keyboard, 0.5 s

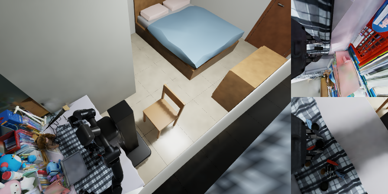R -595 1830 361, 1 100 1, 13 1 -99, 43. L -657 1808 -63, -79 54 28, -35 -78 52, 34. Camera 1846, 0 86 51, 100 0 0

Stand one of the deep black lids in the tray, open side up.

R> f5 L> x14
